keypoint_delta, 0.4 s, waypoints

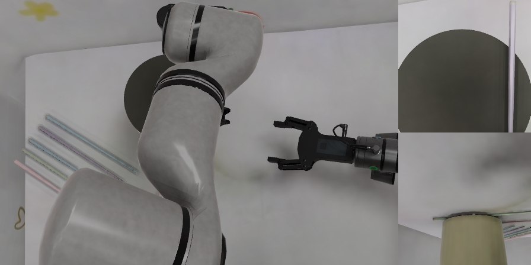R 150 778 164, -91 36 19, -20 3 -98, 62. L 3 688 177, 0 100 0, 100 0 -4, 14. Camera 902, 0 97 23, 100 0 0

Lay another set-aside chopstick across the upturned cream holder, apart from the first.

R500500500500500500500500500 L499486500504501500495501500
